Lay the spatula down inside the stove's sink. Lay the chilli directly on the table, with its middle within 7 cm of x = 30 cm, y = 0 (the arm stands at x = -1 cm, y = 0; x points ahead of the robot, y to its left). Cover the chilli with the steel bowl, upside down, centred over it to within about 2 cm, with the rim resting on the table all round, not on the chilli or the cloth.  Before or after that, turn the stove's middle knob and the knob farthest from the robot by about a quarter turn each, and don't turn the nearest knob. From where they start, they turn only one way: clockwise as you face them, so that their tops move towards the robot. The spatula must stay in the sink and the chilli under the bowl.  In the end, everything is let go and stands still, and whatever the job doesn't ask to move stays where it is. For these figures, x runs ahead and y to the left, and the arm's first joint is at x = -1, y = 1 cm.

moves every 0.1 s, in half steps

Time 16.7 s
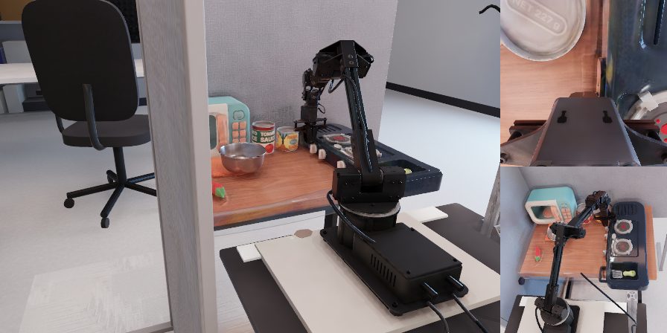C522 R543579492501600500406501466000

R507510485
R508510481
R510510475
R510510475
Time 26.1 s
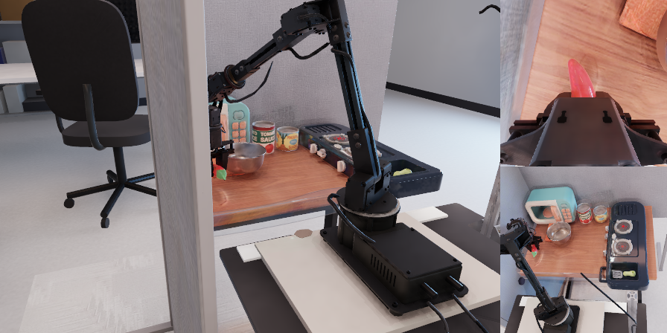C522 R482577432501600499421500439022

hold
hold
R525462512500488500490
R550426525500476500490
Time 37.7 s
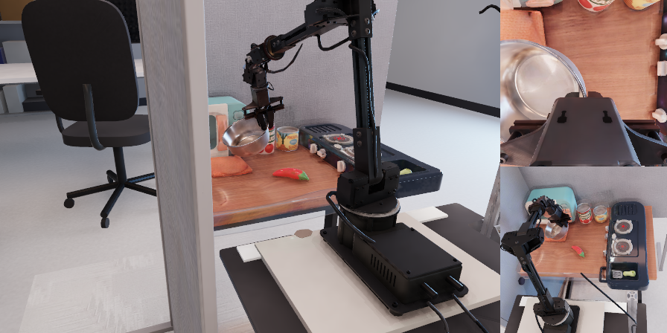C522 R512559461519595525407526474007

R525480490530488463493
R520478484534484457493
R514476483534482457493
R513476485534480457493
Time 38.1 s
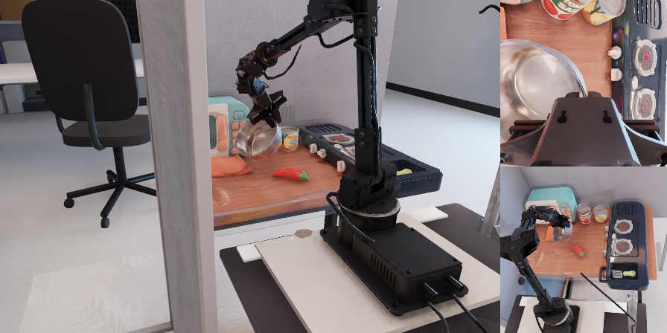C522 R516555460543576549423559475007

R520476484532482455493
R522478482532484455493
R522478484534484455493
R520482484534484457493
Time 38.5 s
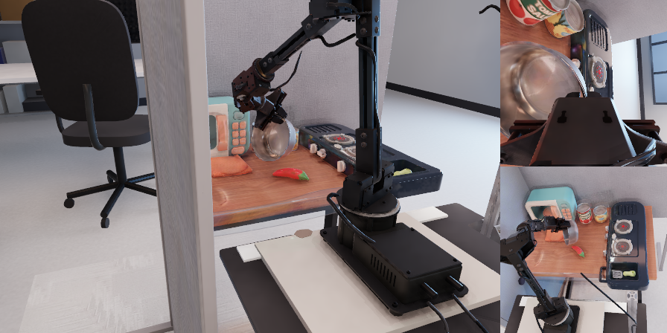C522 R519551458555545570449585486006

R520486484532486457495
R519496486532486455495
R519504486532486455495
R519516486528486454495
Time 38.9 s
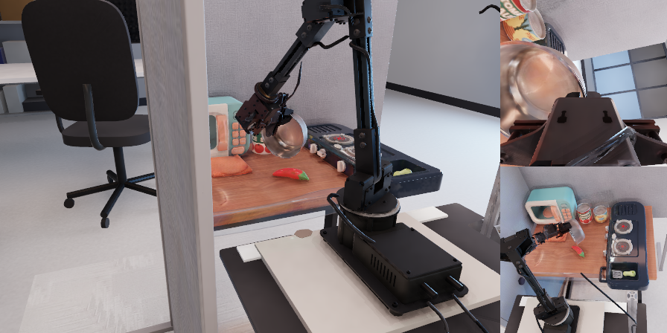C522 R523549455555509583477597506006

R517520486528486456495
R517526486526488456495
R517528488526490456495
R517530490521492464495
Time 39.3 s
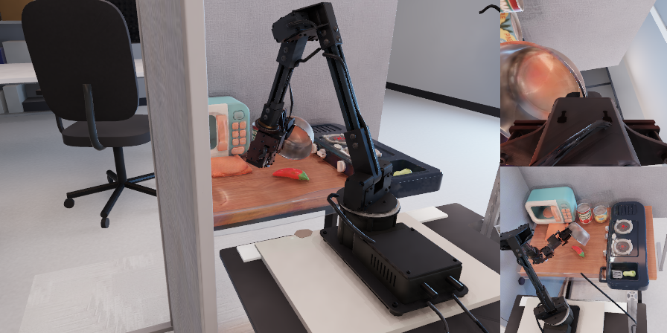C522 R523554452544476587503597525006

R517534492517492469495
R514532495512496479495
R512534497503500488495
R506518499503500494495
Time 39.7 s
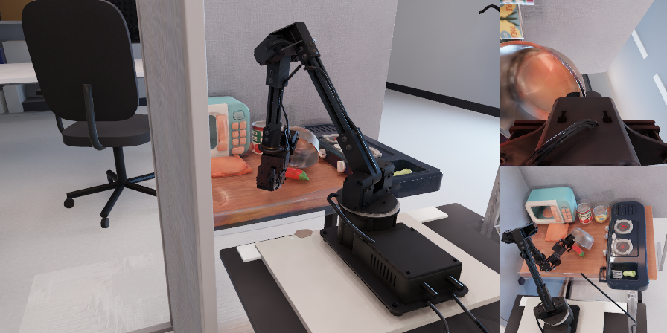C522 R525561451538467586513594531006

R504504500
R504494500
R504494500
R502494500
R504494500
R502494500
R502494500
R502494500
R504494500
R502494500
R502494500
R502494500
R504494500
R502494500
R502494498
R502494500
R502494500
R502494500
R502494500
R504494500
R504494500
R502494500
R502494500
R502494500
R504504498502500498509
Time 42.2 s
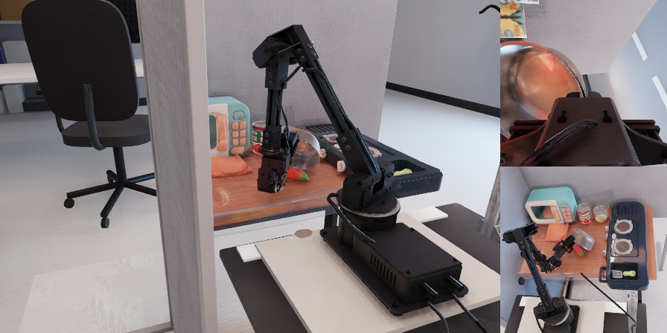C522 R525561450538467586514594531006

R504516496500500500500
R501520488487500505500
R496518482473502510500
R492516479465500513500
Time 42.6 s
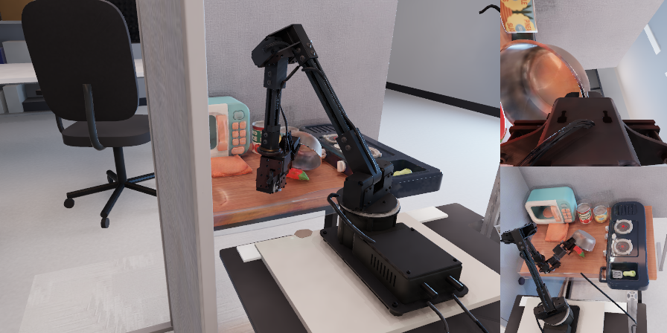C522 R526564449542476587508597522008

R488518475462496515509
R488520475462496515500
R486522475462496515509
R486524473460496516500
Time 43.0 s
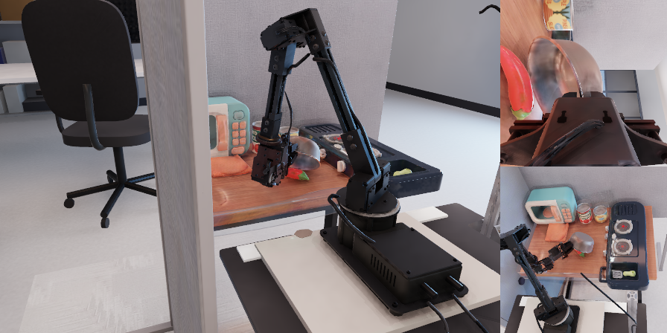C522 R524568445543504590497600497013

R486524473462496517509
R488522473464496515514
R490518473469498513514
R492514481477500512511
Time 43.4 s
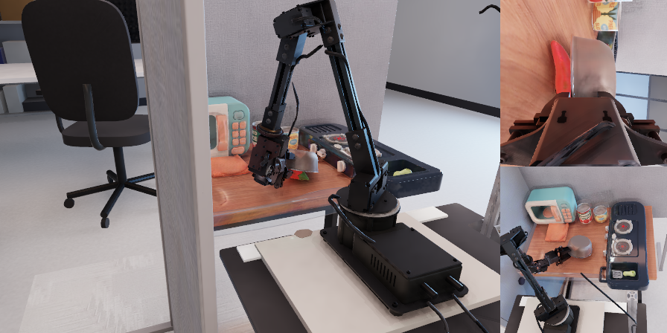C522 R522575440540532586486595471027

R493518485479498508500
R497518488479498508500
R499512488479498510500
R498498482483500506500
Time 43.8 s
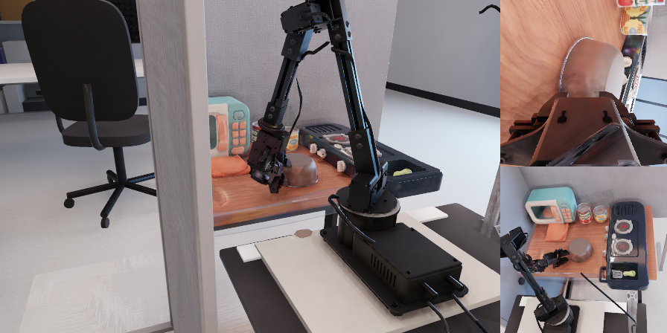C522 R520579438537548580480588456029

R496484476490502503500
R489464471496498502507
R485446466500496500507
R485422468504496500519
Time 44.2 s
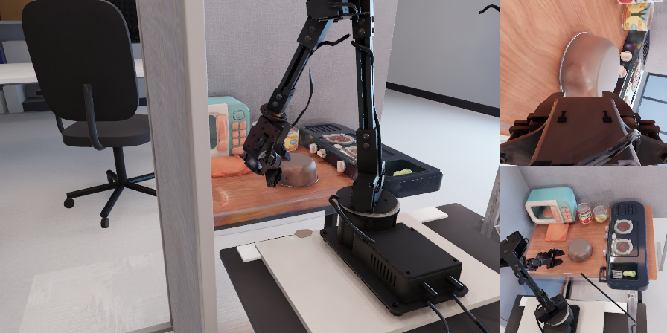C522 R518572432537552577480585452039

R487404469504498502516
R492436483504498504508
R494474497504498504500
R504494500
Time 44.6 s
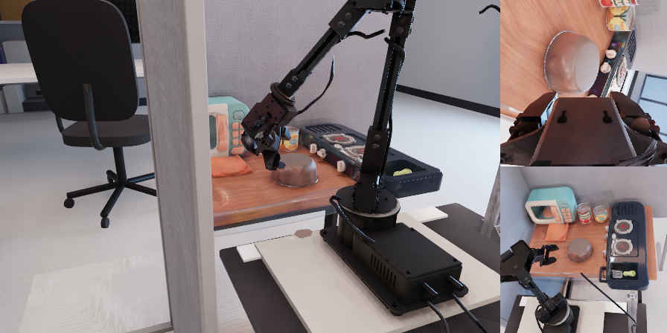C522 R517562428536552578479585453050

R504496500
R504496500
R504496500
R504496500
hold
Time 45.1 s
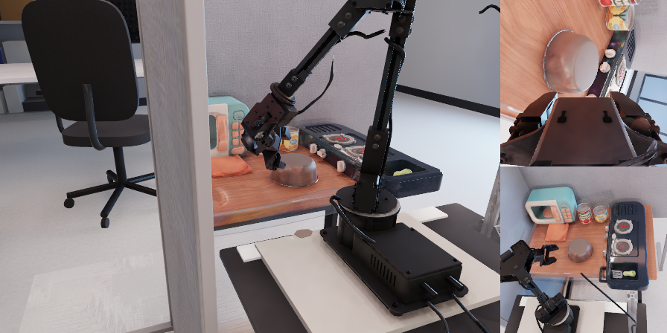C522 R517562428536551578480586453050

hold
hold
R517498538484516519491
R533498575467534535491
R549492599466550545486
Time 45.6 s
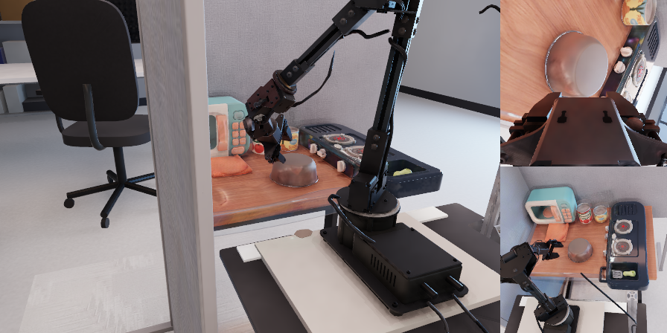C522 R519563436536569563463572442040

R553492603466552545490
R553498603466548541486
R552506607468546537490
R550518609469542533486
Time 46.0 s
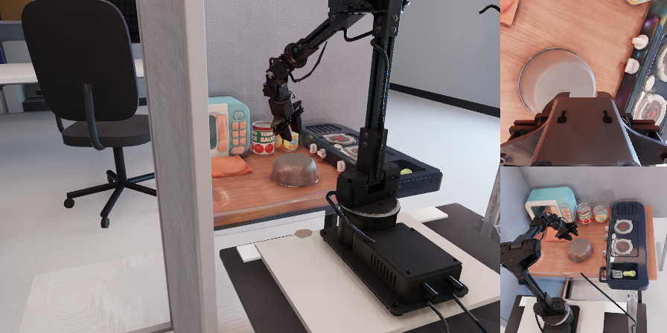C522 R526562456525591533428540444022

R548524609469540531491
R548532607469538529489
R548536607473534526493
R545540595478528520494
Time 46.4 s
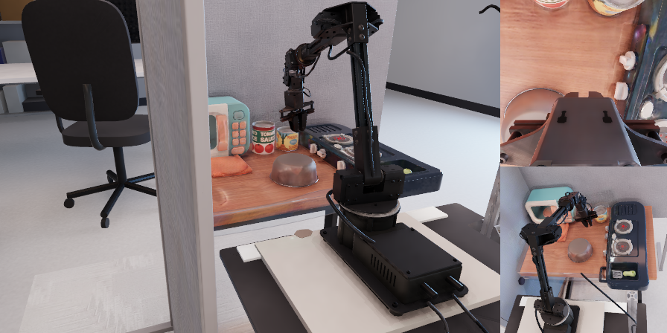C522 R533566477510599510411513457007

R543542582480522518500
R539544560485516513494
R538546546489512509500
R535542529493508505500
